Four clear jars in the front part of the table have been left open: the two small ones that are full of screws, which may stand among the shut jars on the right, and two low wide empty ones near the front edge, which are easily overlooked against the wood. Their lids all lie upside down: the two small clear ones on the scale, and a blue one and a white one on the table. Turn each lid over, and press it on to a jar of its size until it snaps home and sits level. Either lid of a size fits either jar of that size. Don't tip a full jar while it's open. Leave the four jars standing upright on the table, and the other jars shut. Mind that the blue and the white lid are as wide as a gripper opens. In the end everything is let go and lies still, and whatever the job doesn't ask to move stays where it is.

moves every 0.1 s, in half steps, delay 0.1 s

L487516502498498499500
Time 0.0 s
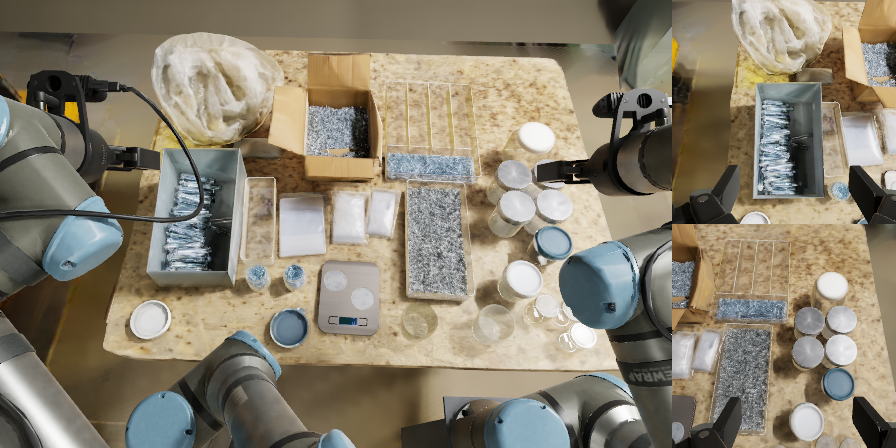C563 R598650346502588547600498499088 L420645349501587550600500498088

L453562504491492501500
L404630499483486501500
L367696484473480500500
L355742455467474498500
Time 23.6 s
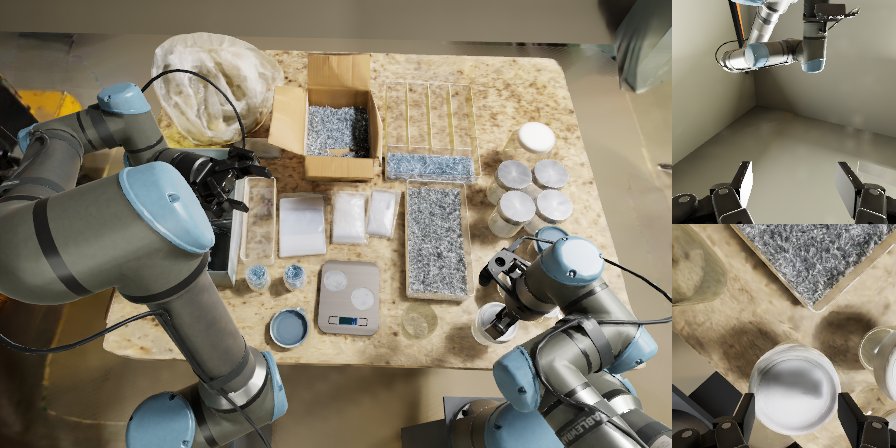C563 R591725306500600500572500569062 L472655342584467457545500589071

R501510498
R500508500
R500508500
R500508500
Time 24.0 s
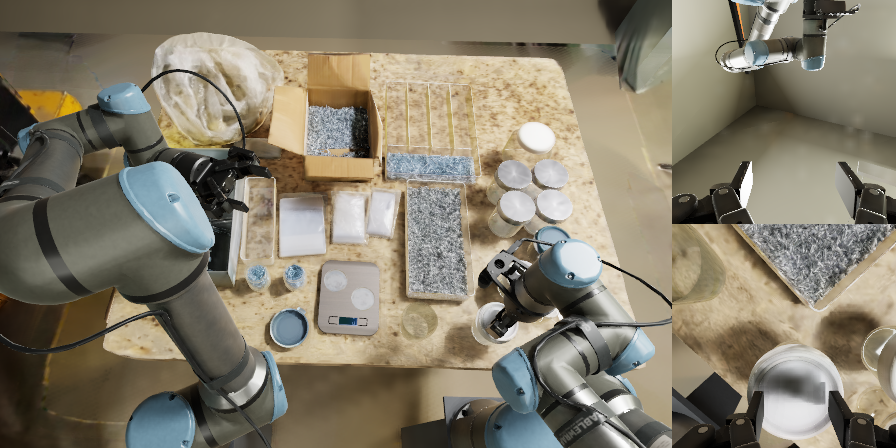C563 R591727306500600500572500569055 L472655342584467457545500589071

R500508500
R500508500
R500508500
R500506500
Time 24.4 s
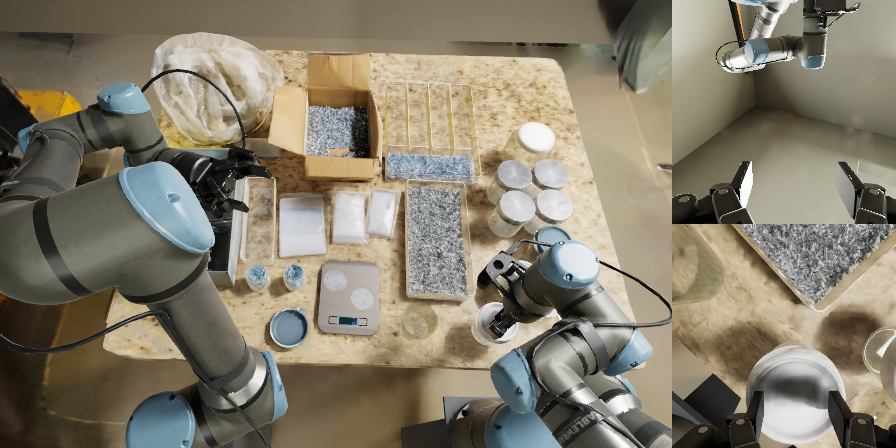C563 R591728306500600500572500569055 L472655342584467457545500589071

R500506500
R500506500
R501508498
R501508498
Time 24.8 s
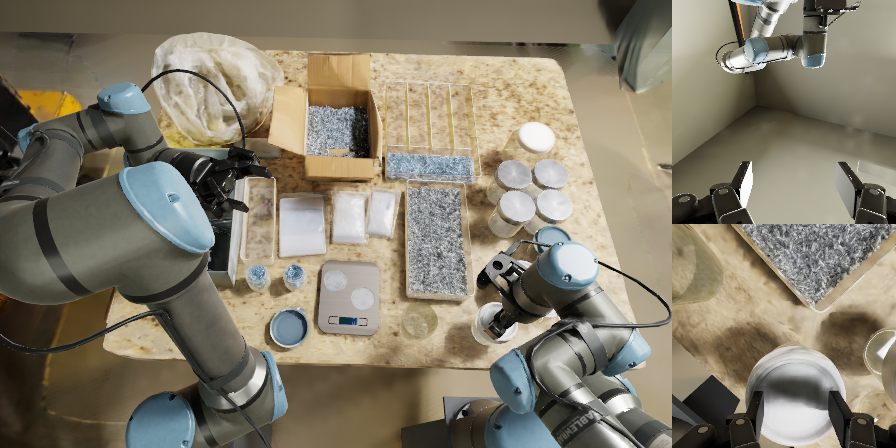C563 R591729306500600500572500569055 L472655342584467457545500589071

R501508498
R500506500
R500506500
R500504500
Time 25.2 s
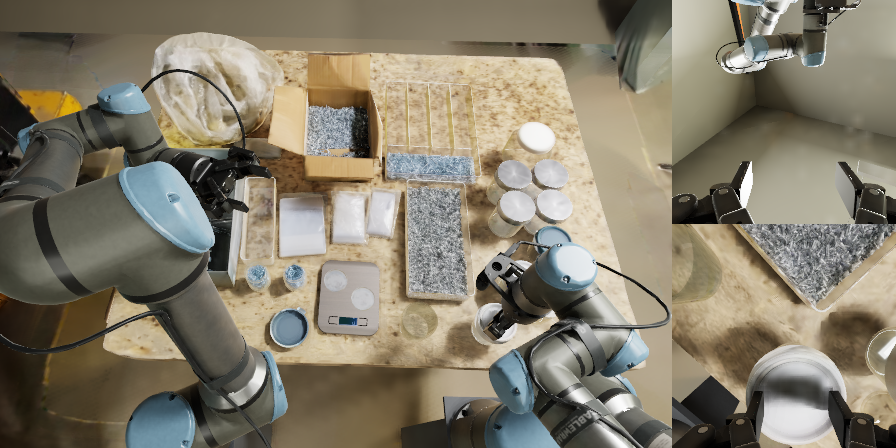C563 R591730306500600500572500569056 L472655342584467457545500589071

hold
hold
hold
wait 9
R501490498498500499515
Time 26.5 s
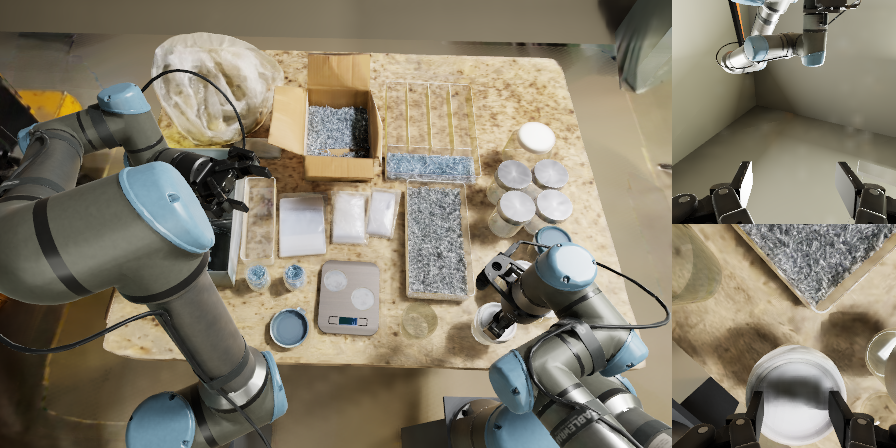C563 R591730306500600501572500569056 L472655342584467457545500589071

R501478498498500499515
R501468498500500500514
R500468500
R500468500
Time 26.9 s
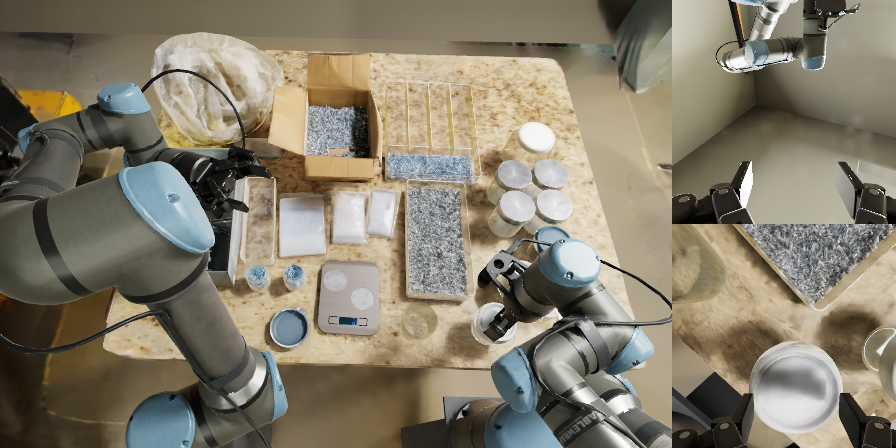C563 R591726306500600500572500569071 L472655342584467457545500589071

R499468502
R500468500
R500466500
R500466500
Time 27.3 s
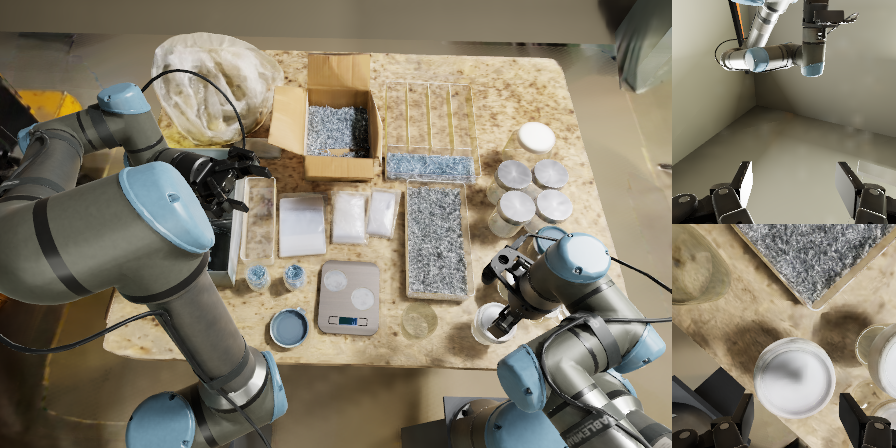C563 R591721306500600500572500569071 L472655342584467457545500589071

R499468502
R499480502
R500492500
hold
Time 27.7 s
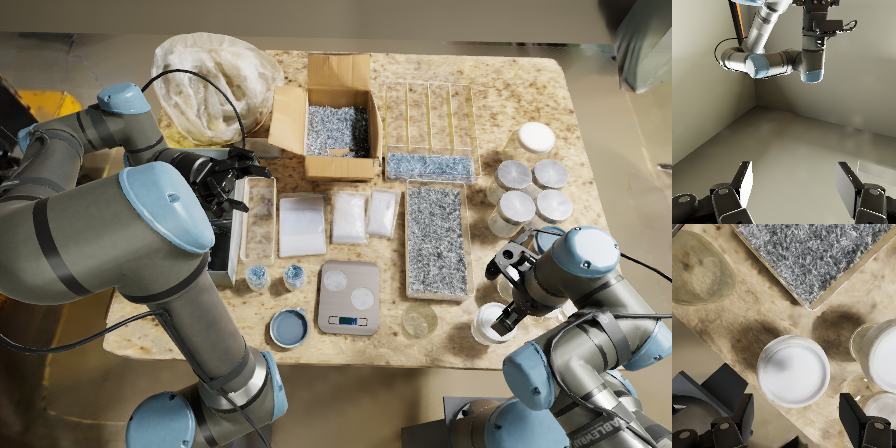C563 R591716306500600500572500569071 L472655342584467457545500589071

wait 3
R494500505
R480502517500504500500
R458506535500508500500
R434510551500514500500
R410516560500518500500
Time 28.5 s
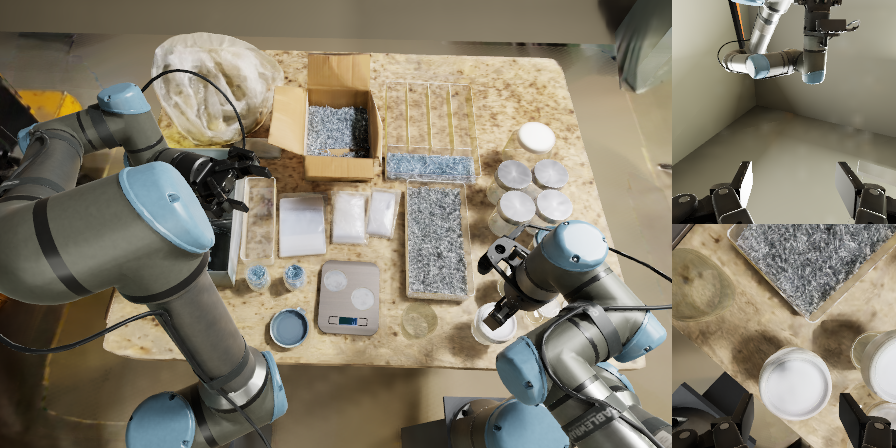C563 R586717309500600500575500566071 L472655342584467457545500589071

R390522564500520500500
R372532563500522500500
R359540555499524502500
R350548543499526502500
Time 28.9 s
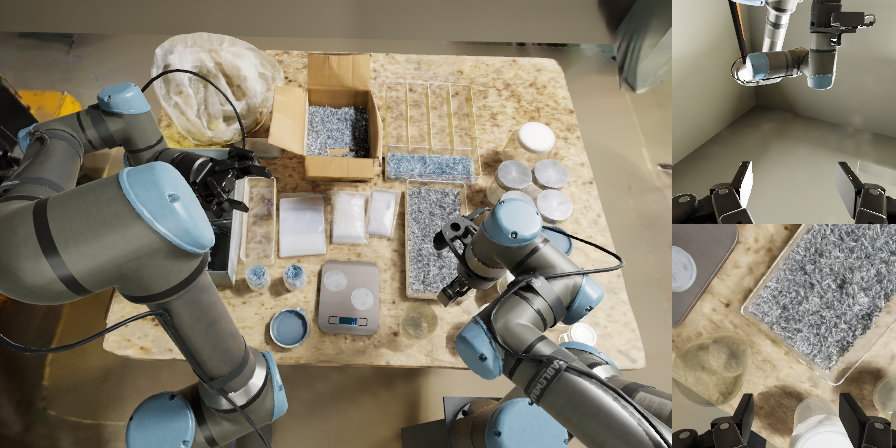C563 R566721321500600500583500556071 L472655342584467457545500589071

R346554530500526500500
R348560516500524500500
R360562505500522500500
R376558495500520500500
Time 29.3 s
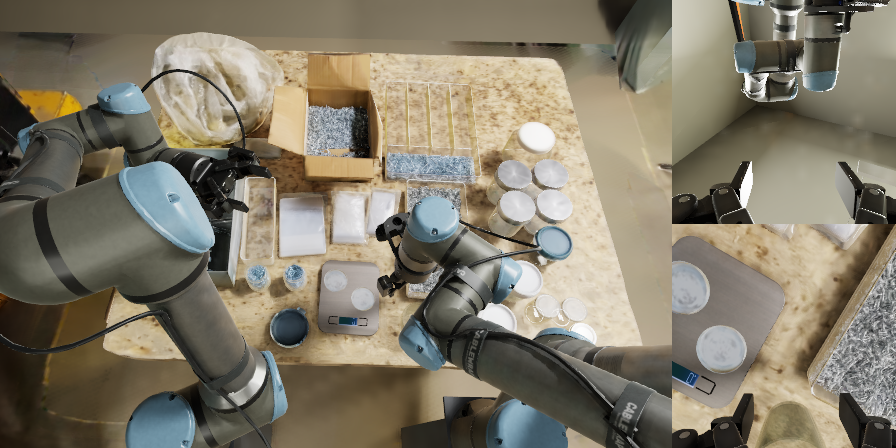C563 R539731326500600500591500542071 L472655342584467457545500589071

R397552489500516500500
R421540486500512500500
R452526491500508500500
R478510495
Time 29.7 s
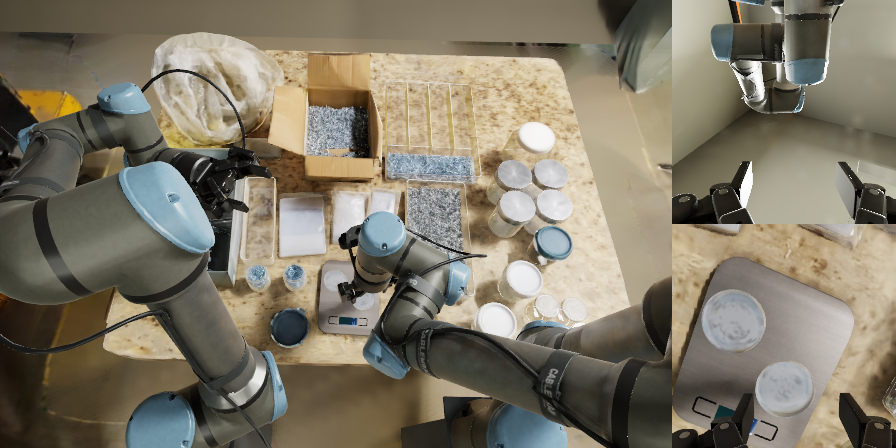C563 R521740324500600500594500533071 L472655342584467457545500589071

R494502500
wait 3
R498504499
R500508500
R503512499
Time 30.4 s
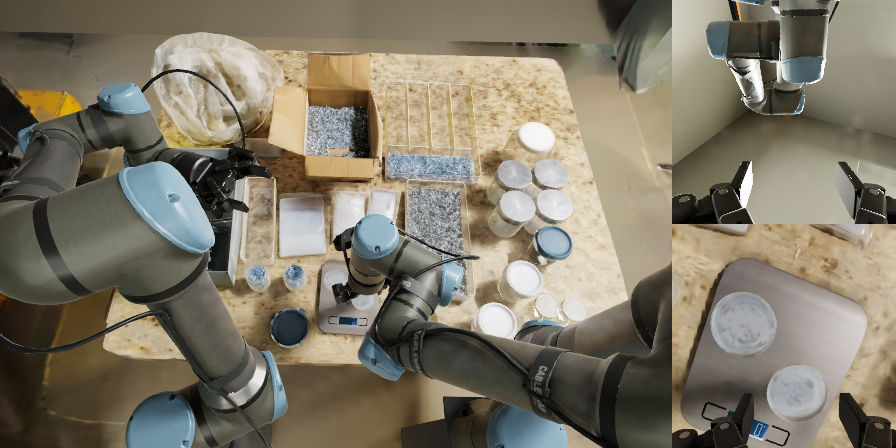C563 R519741323500600500595500532071 L472655342584467457545500589071

R503512499
R503510499
R502510501
R503508499
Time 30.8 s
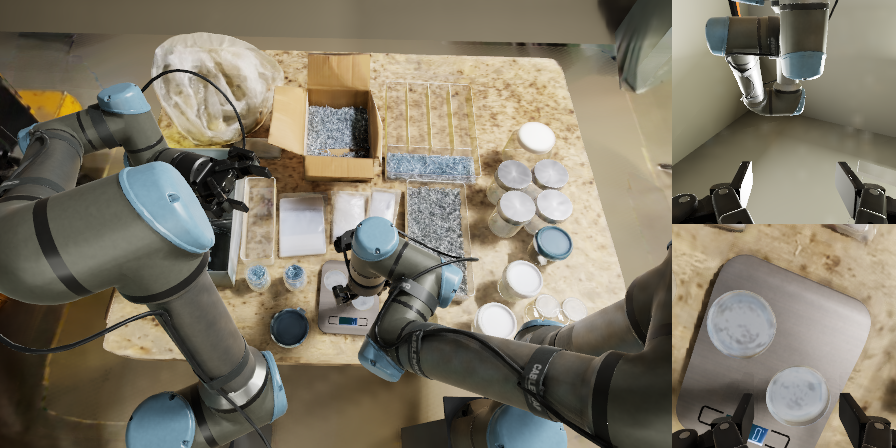C563 R520743323500600500595500532071 L472655342584467457545500589071

R503508499
R503506499
R502506501
R502506501
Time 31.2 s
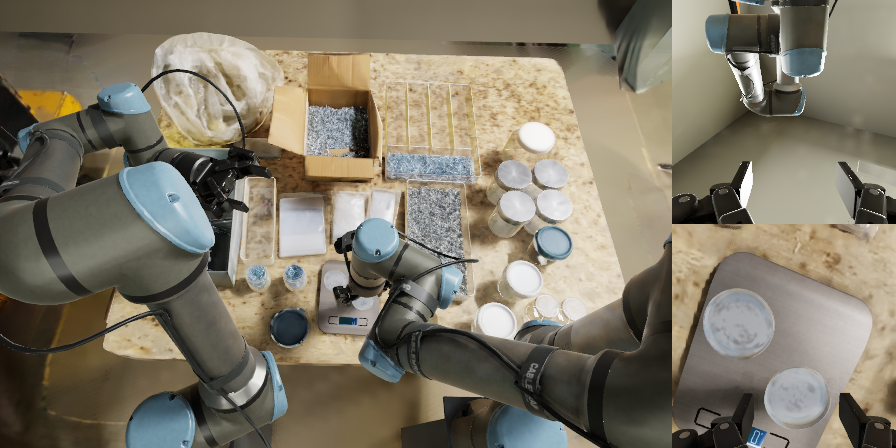C563 R520744323500600500595500532071 L472655342584467457545500589071

R502508501
R502508501
R502508501
R501506498
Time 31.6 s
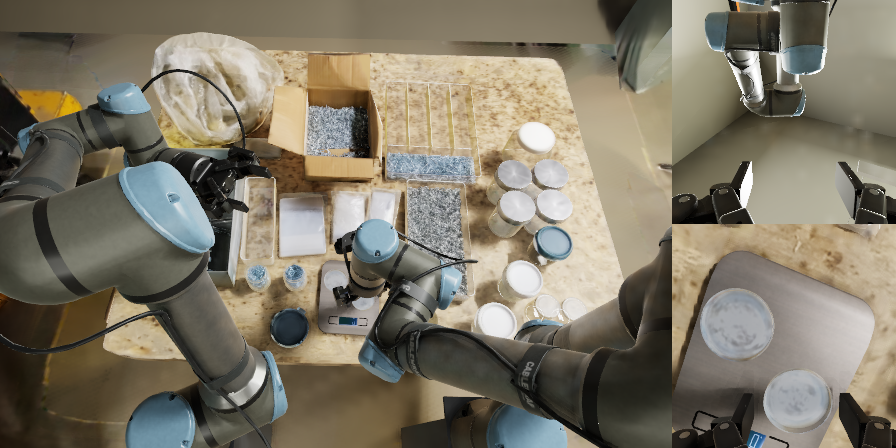C563 R520745323500600500595500532071 L472655342584467457545500589071

R501506498
R501506498
R502508501
R502506501
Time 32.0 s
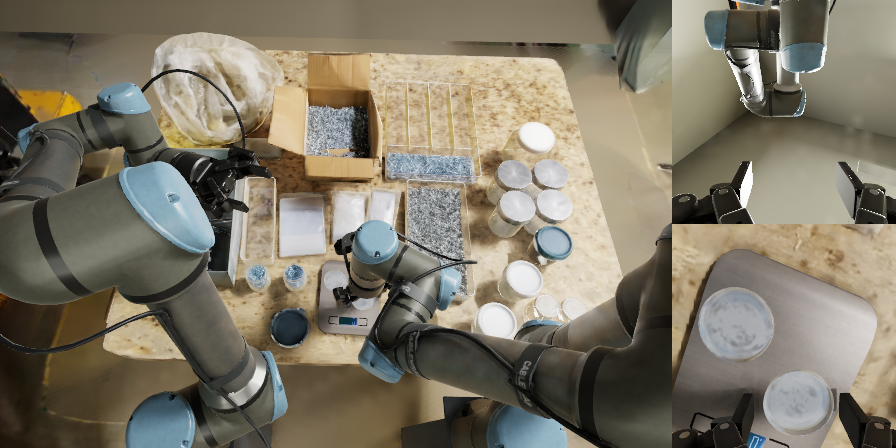C563 R520746323500600500595500532071 L472655342584467457545500589071

hold
hold
hold
R500502500500500500460
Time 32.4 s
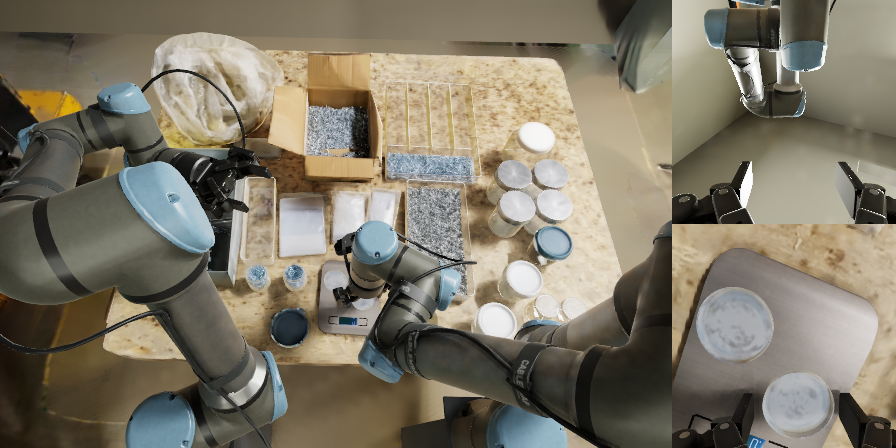C563 R520746323500600500595500532071 L472655342584467457545500589071

R500502500500500500460
R500500500500500500460
R500500500500500500460
R501500498500500500460
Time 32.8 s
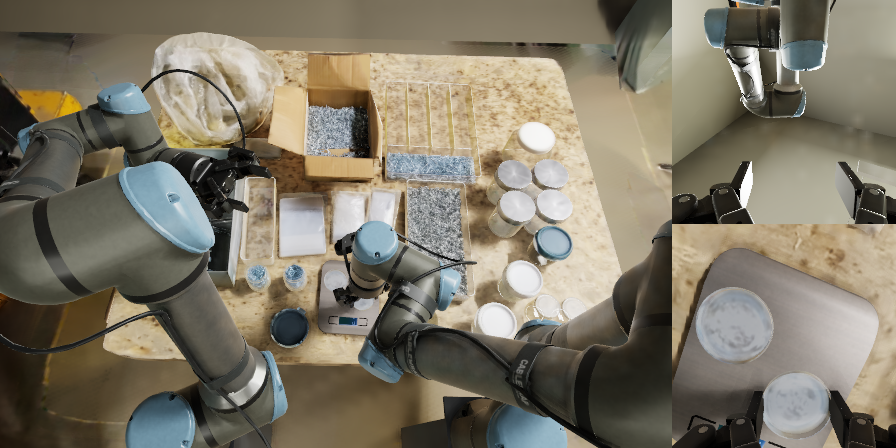C563 R520747323500600500595500532055 L472655342584467457545500589071

R500500500500500500460
R500486500
R494450505
R492404506
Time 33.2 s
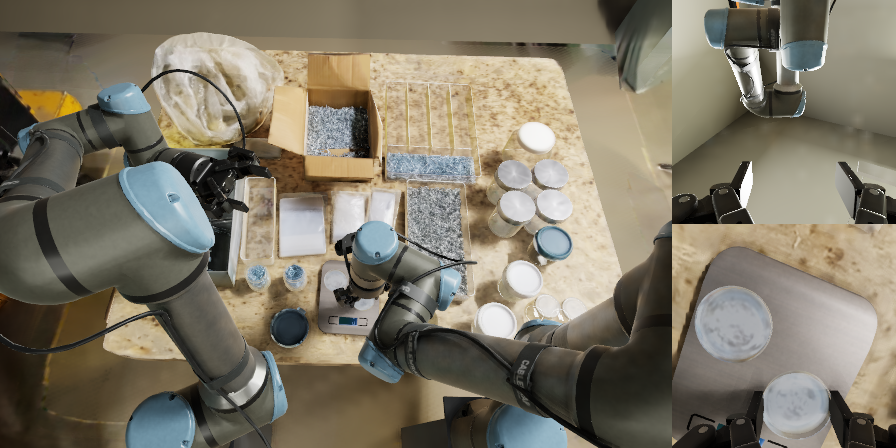C563 R520745323501600500595499532055 L472655342584467457545500589071

R492374504
R503376499
R505408497
R503454497
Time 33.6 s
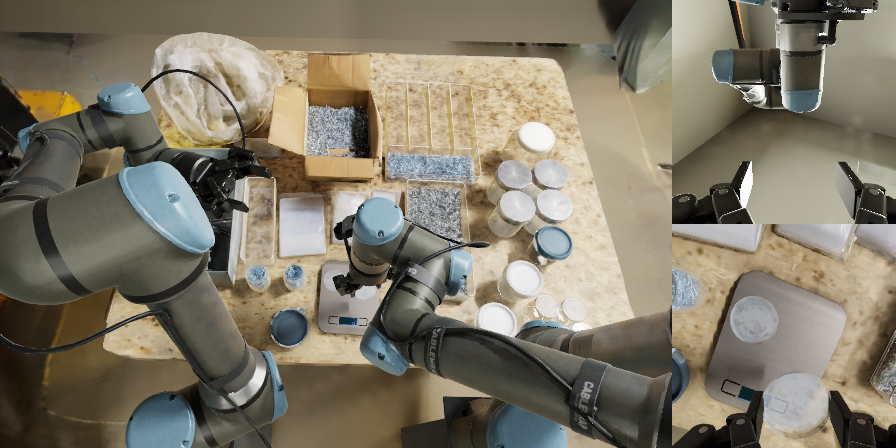C563 R520725323501600500595499532055 L472655342584467457545500589071

R500486500
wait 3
R495496503501502503490
R482492509504506508490
R463482518509512518490
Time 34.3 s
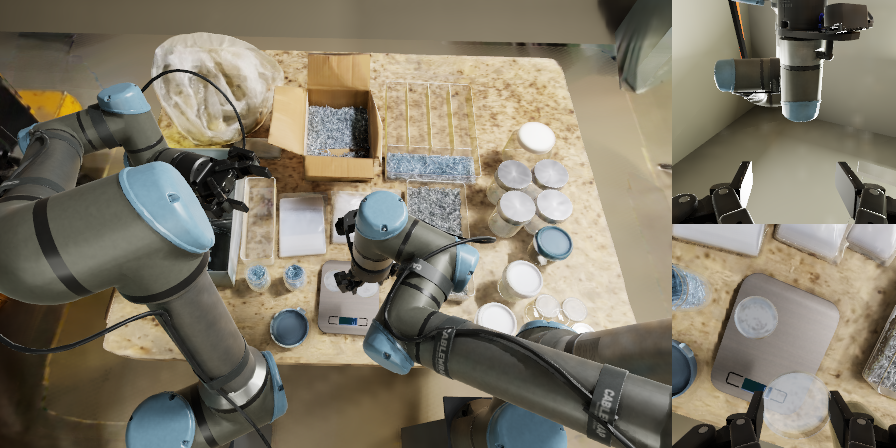C563 R520722323500600500595500532055 L472655342584467457545500589071

R444472526513518527490
R431458533517524534490
R419444538517528541490
R415428538517532547490
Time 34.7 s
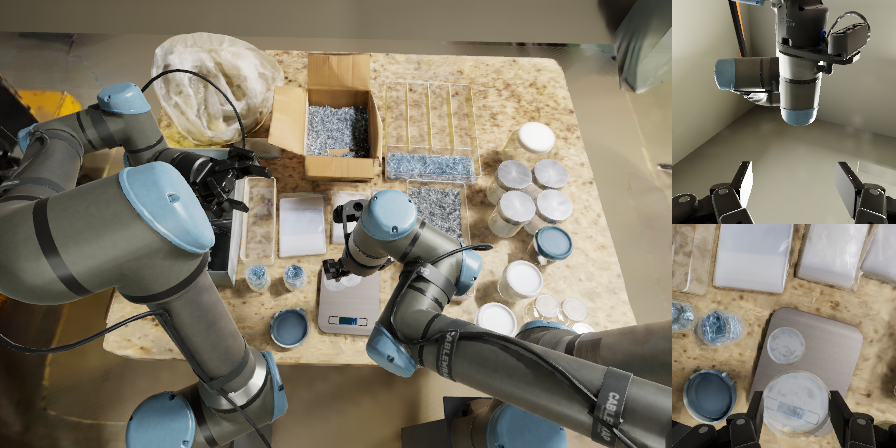C563 R509716329483598510597515520055 L472655342584467457545500589071

R413414538517532553490
R416398535515534559490
R422386530512532562490
R432374523507532565490
